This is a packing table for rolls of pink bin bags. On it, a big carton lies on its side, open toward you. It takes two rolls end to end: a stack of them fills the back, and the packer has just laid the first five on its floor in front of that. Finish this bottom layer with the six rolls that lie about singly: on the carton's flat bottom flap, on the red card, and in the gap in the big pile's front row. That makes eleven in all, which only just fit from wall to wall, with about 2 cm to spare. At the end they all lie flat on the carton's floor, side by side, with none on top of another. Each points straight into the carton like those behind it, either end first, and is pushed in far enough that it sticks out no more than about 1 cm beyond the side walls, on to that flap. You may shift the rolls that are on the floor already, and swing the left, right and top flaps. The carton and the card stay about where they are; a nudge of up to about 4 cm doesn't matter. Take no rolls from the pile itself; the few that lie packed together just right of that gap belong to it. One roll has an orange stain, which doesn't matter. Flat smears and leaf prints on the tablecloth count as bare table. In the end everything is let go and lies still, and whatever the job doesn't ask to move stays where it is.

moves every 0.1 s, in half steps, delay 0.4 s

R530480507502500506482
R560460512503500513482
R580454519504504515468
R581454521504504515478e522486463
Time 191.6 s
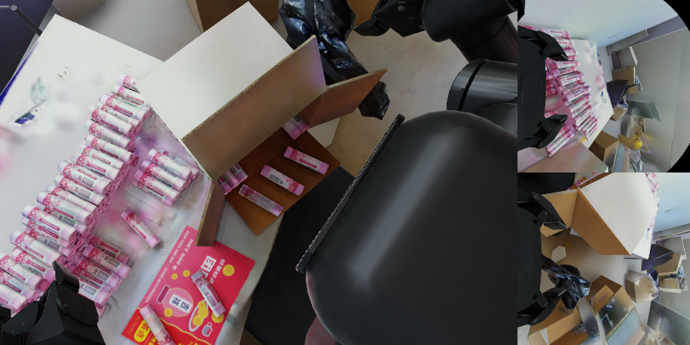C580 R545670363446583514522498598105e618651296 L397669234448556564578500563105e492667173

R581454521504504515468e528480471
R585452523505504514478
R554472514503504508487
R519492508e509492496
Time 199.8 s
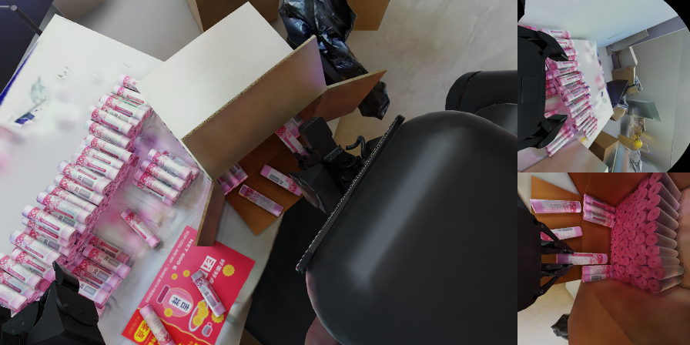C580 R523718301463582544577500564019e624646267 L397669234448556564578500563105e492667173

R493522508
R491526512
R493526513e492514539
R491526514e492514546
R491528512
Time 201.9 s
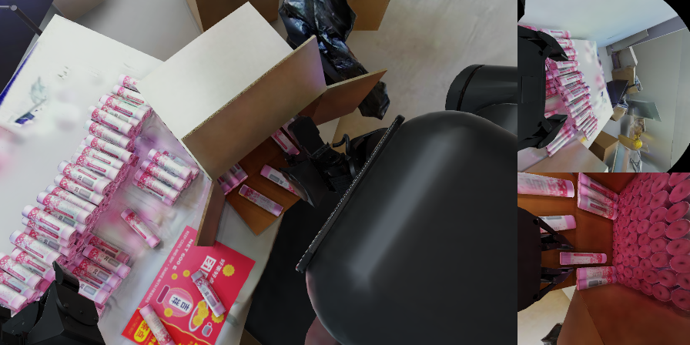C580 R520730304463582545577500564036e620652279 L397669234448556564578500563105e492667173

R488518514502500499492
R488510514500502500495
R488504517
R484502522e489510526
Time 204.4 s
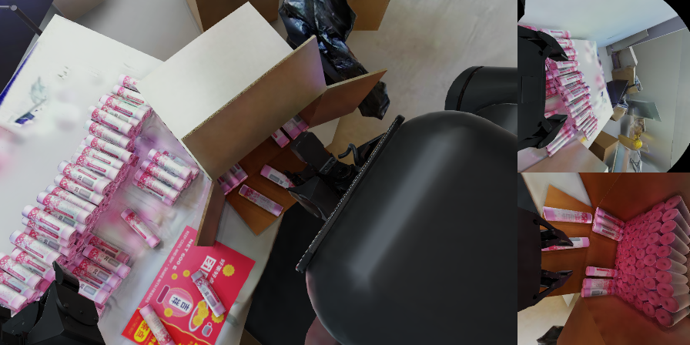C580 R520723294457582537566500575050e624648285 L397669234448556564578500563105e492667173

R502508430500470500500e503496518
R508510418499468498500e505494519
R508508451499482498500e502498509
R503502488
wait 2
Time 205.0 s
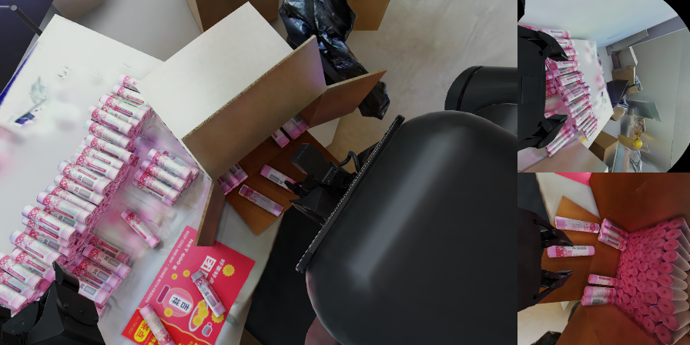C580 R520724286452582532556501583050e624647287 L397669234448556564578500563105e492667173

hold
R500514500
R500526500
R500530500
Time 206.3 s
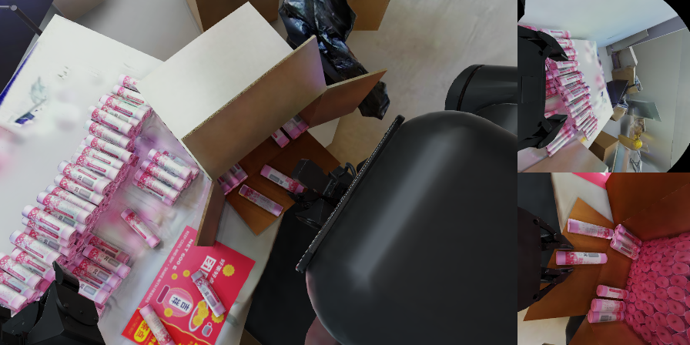C580 R520733282451582529551501586029e622649287 L397669234448556564578500563105e492667173

hold
R497468512500510500490
R493434523500518500490
R484436535500526503490
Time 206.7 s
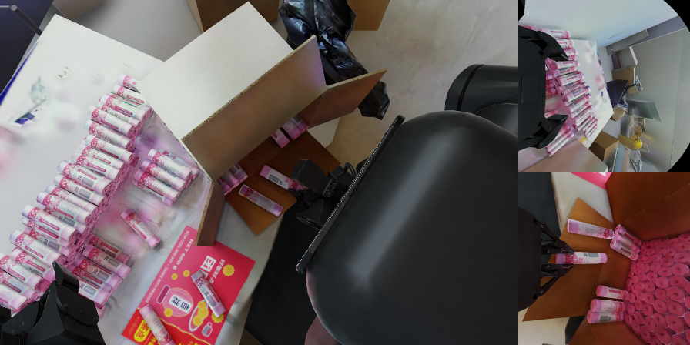C580 R520733282451582529551501586020e622649287 L397669234448556564578500563105e492667173

R483456543500534503490
R484468548500536500490
R481466547498536501490
R485478529500522503490
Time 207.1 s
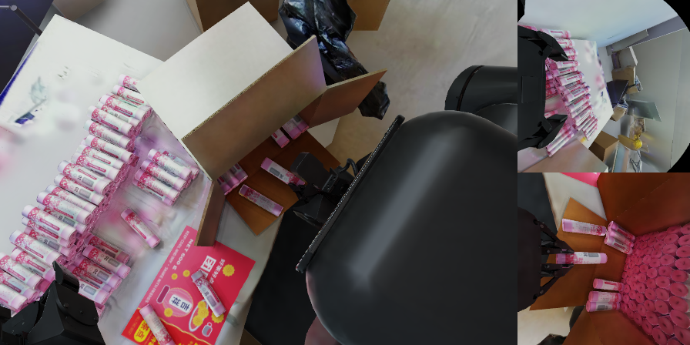C580 R520726286454582533558500581020e623649285 L397669234448556564578500563105e492667173

R493490510500506503490
hold
hold
hold
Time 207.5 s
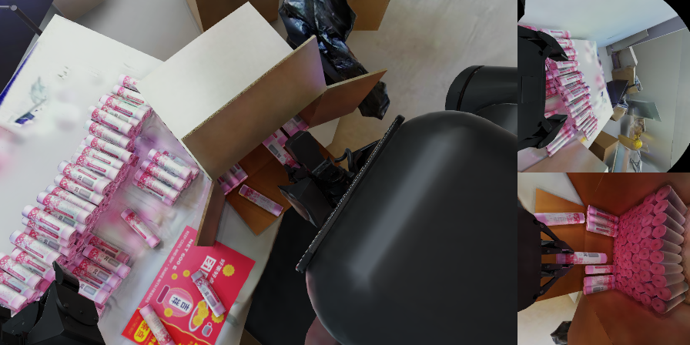C580 R517720295463582543576500565020e621651278 L397669234448556564578500563105e492667173

hold
R495510504
R492522509
R490526513
R490526513
R490526513
R490526513e485512519
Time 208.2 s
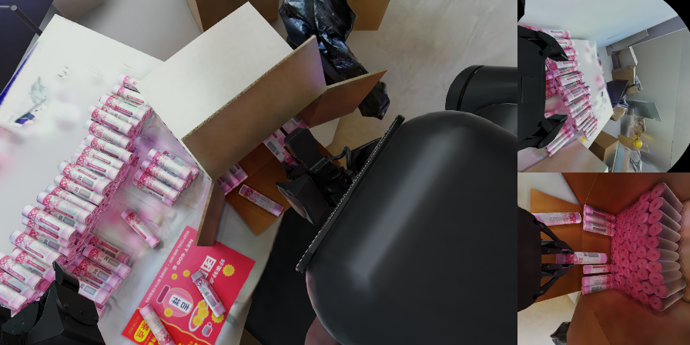C580 R516720296463582543576501565020e620652278 L397669234448556564578500563105e492667173

R491520512e486510521
R491520512
R493524513
R494526515
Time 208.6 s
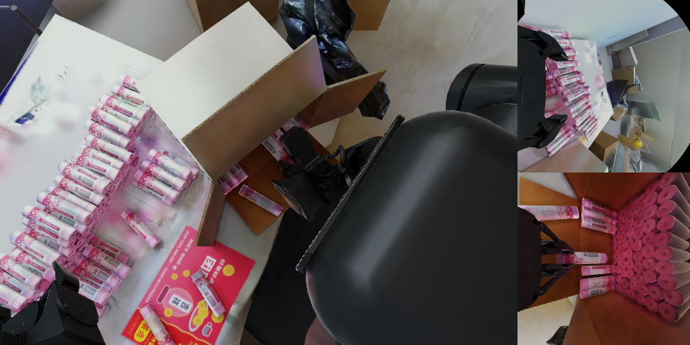C580 R514726298463582543577501564020e617654278 L397669234448556564578500563105e492667173

R493524518
R503514518
R516504521
R523502520e517488522
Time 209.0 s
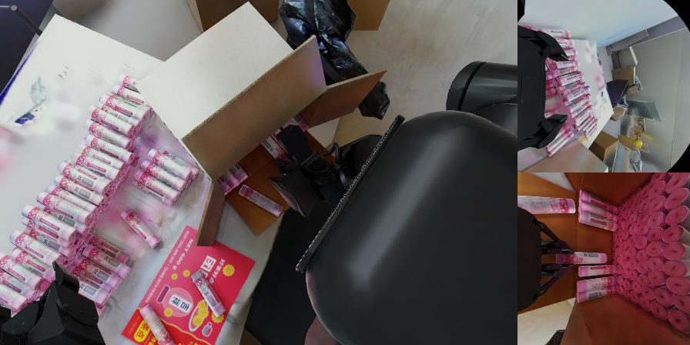C580 R513730300463582543576501565020e615655281 L397669234448556564578500563105e492667173

R521500517e513488520
R510500510502500499514
R502502503
R501502502500500500515
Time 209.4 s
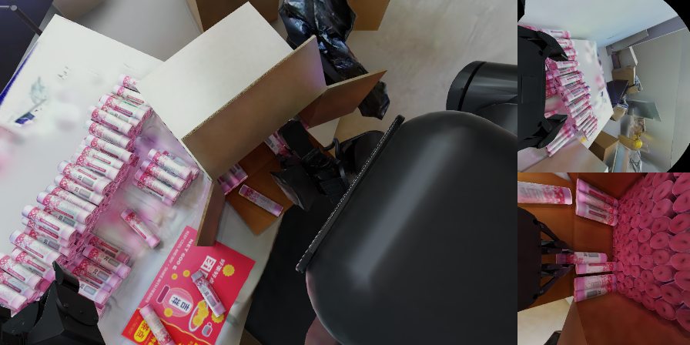C580 R515733304463582543577501564020e615655283 L397669234448556564578500563105e492667173

R500502500500500500508
R522478473500500500496
R545454443
R534482449499500498480
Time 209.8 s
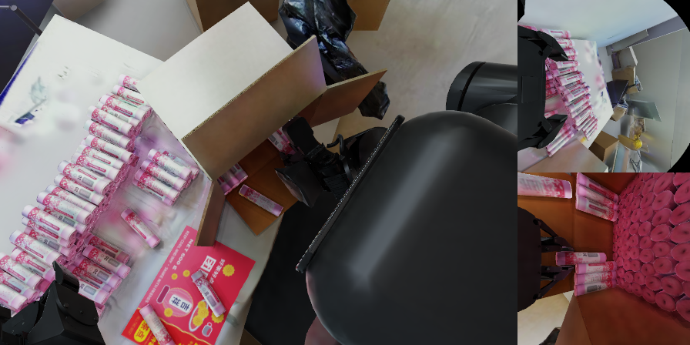C580 R517733305463582543577500564032e617653285 L397669234448556564578500563105e492667173

R515518476497500500484
R502524496500500500490
R495520506502500499490
R487518513500500500492
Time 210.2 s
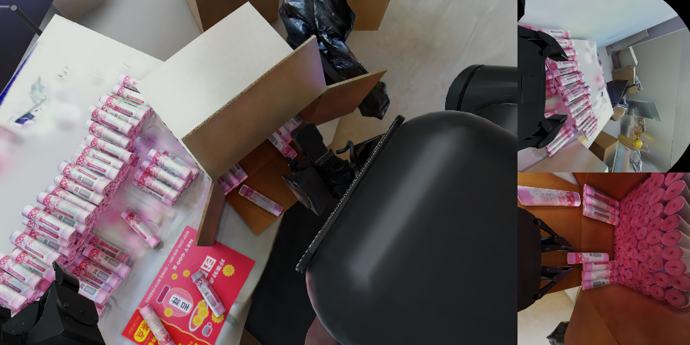C580 R521728300463582544577500564028e621650283 L397669234448556564578500563105e492667173

R487512513500500500495
R485504517
R482502519
R479500526
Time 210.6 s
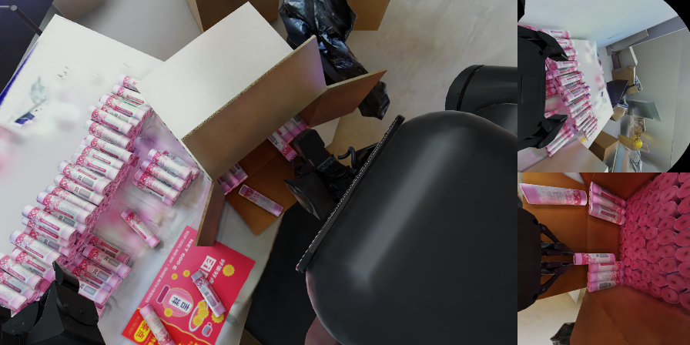C580 R522732299464582544577500564011e621651282 L397669234448556564578500563105e492667173

R486500518
R483498518
R482500519
R479500526
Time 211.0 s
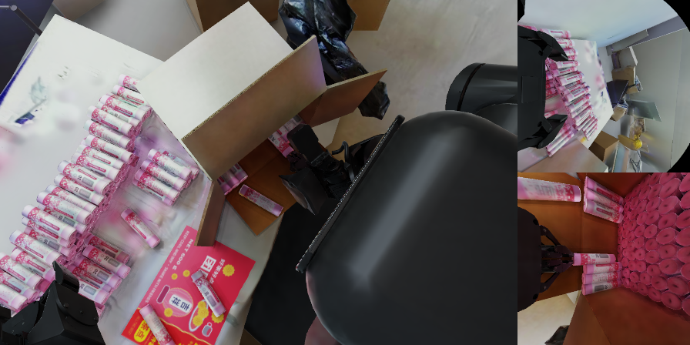C580 R519733302464582543577500564006e618653284 L397669234448556564578500563105e492667173

R486500518
R500480480501496502523
R509460446500492500523
R498454426498486501537
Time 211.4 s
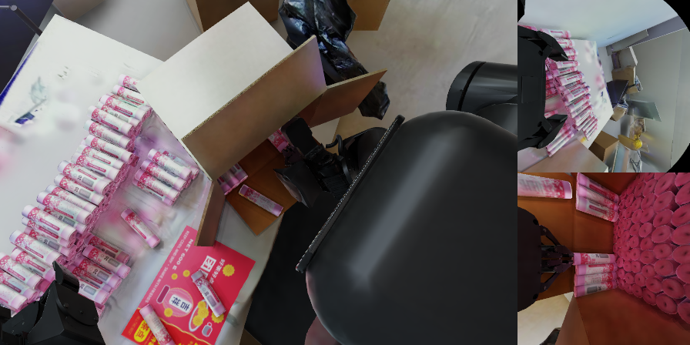C580 R516733306464582543577500564006e616654285 L397669234448556564578500563105e492667173

R483454425498482501526
R488472454500488500515
R493490485
hold
